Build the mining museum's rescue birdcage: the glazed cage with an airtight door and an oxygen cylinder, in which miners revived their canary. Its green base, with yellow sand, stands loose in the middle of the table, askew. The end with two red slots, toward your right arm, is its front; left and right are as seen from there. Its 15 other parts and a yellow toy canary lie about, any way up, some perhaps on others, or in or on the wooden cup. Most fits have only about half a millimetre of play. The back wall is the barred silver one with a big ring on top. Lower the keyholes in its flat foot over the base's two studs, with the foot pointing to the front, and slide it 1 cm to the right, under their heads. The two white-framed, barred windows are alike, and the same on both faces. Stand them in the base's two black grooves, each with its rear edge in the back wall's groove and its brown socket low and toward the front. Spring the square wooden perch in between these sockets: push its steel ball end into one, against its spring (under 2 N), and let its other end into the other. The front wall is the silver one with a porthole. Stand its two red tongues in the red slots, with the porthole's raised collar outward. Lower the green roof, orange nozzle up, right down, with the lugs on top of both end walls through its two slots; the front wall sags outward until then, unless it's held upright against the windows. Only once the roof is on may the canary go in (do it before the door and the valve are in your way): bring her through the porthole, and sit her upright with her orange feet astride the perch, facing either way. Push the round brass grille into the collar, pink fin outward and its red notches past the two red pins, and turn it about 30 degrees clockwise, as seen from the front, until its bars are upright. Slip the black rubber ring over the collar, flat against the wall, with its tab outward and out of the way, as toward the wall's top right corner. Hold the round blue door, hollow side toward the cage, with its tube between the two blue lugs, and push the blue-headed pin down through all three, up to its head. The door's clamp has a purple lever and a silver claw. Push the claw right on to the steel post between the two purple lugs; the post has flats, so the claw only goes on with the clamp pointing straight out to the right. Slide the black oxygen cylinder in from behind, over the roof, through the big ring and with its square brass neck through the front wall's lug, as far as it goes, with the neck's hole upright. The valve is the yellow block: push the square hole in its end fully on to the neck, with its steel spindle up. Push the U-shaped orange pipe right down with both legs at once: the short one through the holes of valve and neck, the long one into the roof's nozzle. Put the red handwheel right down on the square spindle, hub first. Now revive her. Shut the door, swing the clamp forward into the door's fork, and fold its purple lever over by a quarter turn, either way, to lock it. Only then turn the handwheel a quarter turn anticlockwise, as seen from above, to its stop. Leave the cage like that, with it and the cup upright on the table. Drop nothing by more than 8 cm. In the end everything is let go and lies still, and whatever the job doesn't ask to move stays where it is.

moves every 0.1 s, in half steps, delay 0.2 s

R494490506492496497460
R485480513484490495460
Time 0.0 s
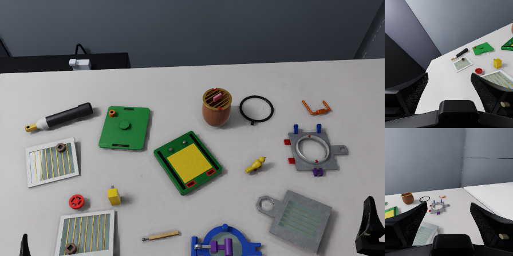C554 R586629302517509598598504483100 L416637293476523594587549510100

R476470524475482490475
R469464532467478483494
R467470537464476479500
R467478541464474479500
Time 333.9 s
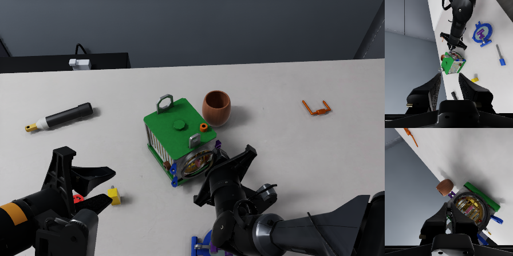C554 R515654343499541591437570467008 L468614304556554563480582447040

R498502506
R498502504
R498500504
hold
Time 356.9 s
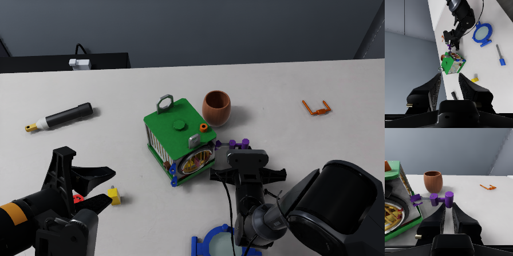C554 R531667353504528596600499496015 L468614304556554563480582447040

hold
R498500504
R498500504
R496500504
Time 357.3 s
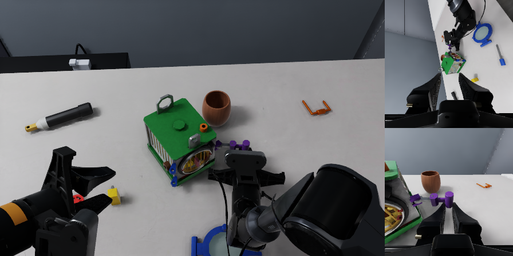C554 R532667353509528596600498491015 L468614304556554563480582447040

R498500504
R498500504
hold
hold
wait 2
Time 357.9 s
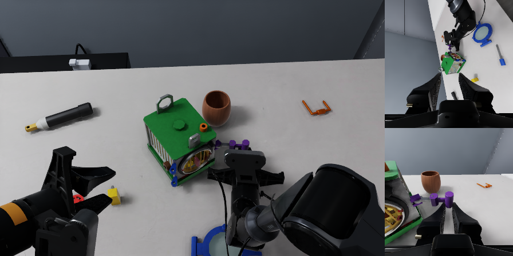C554 R531667353509528596600499491015 L468614304556554563480582447040

R500498500500500500514 L489504507496492498500
R500498500500500500510 L479508516491484493500
R499496488500500500507 L464512529485472489500
R500494476 L453516536481464484500
R489490459496494504500 L457516533481464484500
R482482446492490505500 L464516529481468486500
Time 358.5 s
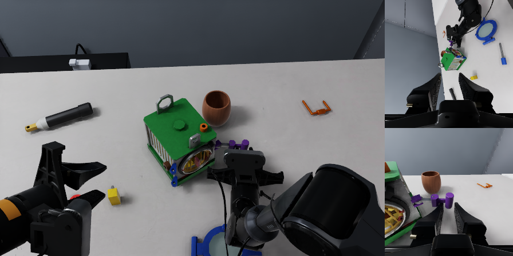C554 R531667353509528596600499491025 L464614307551554567489581443040

R464482447483480509500 L478510520489480491500
R448486450477470510500 L487504513494490496500
R440492451473464508500 L495500508
R432494446473458506500 L498498506
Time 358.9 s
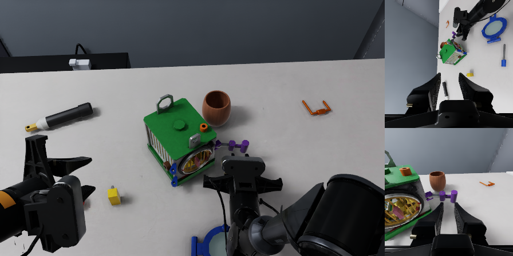C554 R527664346501532595600504497025 L458616311544557569504576435040

R428496442474456504500 L502498504
R429496436474454502500 L502498504
R429496432476452498500
R431496428476452496500
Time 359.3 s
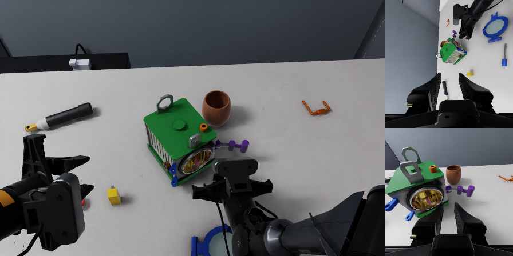C554 R516662338481544588598512516025 L458617311544558569505575434040

R434496427479452492500
R436496423479450492500
R438494423481450490500
R440492421483450491500
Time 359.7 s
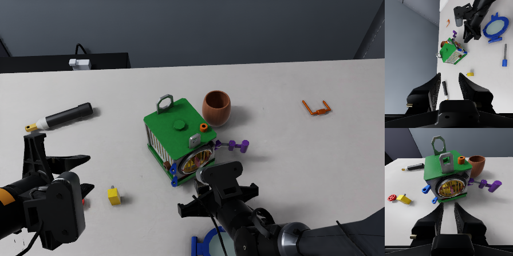C554 R505661328461555574592517536025 L458616312544557569505575434040

R442490421485450489500
R448492422487450487500
R452492424487452483500
R458494424487454481500
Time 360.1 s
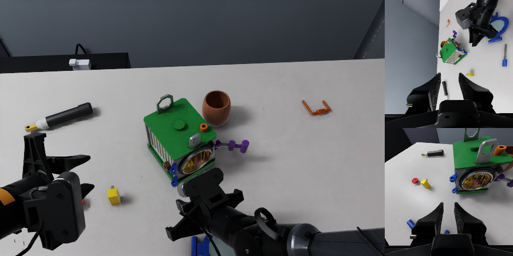C554 R496660317447564556580518557025 L458616312544557569505575434040

R464496425490454479500
R470498427490454479500
R477500432492454477500
R481500434492456475500
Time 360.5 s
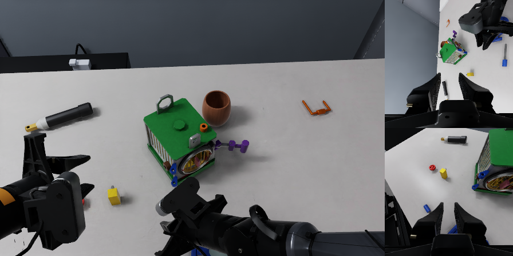C554 R489659306442572537566516574025 L458616312544557569505575434040

R489504441494456471500
R494508445494460469500
R500516454497460466500
R505522458497462462500
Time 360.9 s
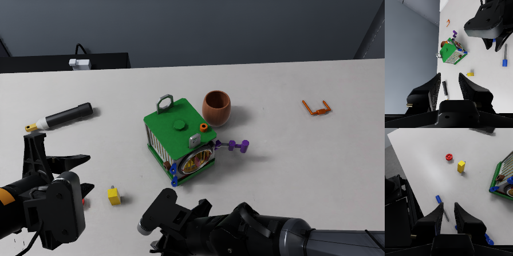C554 R485658297444580520549513586025 L458616312544557569505575434040

R511526465497464460500
R514526469497466460500
R520528476499468458500
R522528482499468456500
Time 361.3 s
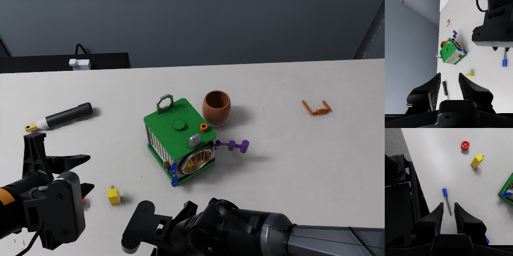C554 R484660291456590509533507594025 L458616312544557569505575434040

R519522487501478468500
R521520492500480472500
R520520496502480470500
R520522496503480468500
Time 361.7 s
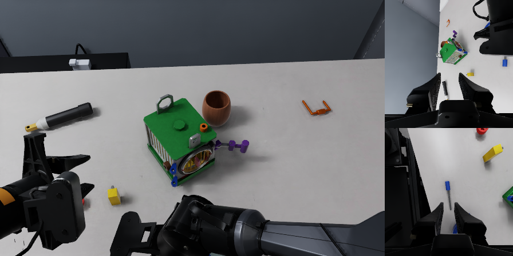C554 R486662290473596504521502598025 L458616312544557569505575434040

R522522498503480468500
R524520498503482468500
R520514500502486478500
R516510497499490486500
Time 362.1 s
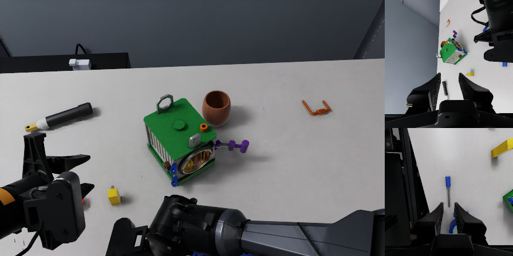C554 R487665290486599503513499599025 L458616312544557569505575434040

R512506497499492492500
R510506497501494492500
R508504497500496494500
R508504495498496494500
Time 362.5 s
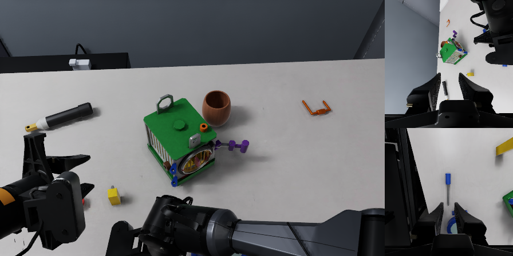C554 R488666290491600503509498600025 L458616312544557569505575434040

R508504497498496494500
R506504496
hold
hold
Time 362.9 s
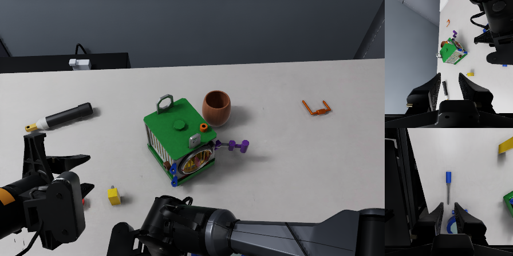C554 R489666290493600503508498600025 L458616312544557569505575434040

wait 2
R500512502
R498524502500500502500
R498534502
R498538502
R496536502
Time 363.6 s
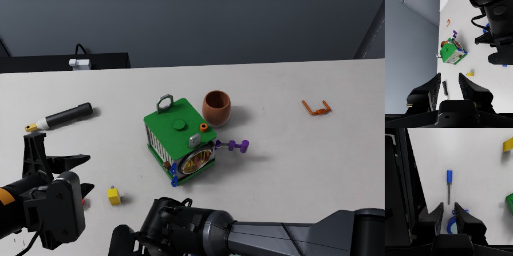C554 R489668290494600502507498600025 L458616312544557569505575434040

R496528502
R496522500
R498520500
R498522500
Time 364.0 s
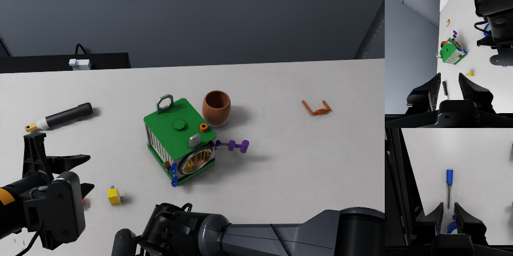C554 R489673290494600502506498600025 L458616312544557569505575434040

R498522500
R498518500
R498516500
R498512500
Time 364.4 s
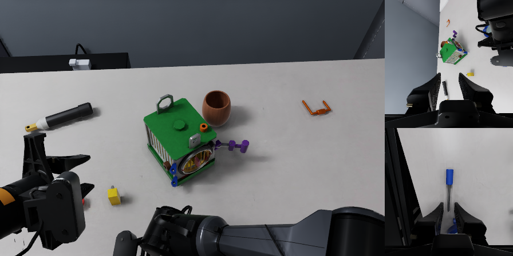C554 R489676290494600502506498600025 L458616312544557569505575434040

R498508498
R498506498
R498504498
R498504498
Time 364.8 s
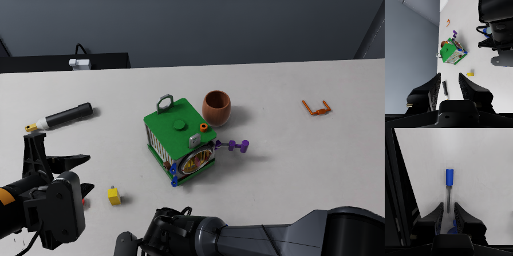C554 R489677290494600502506498600025 L458616312544557569505575434040

R498504498
hold
hold
hold
hold
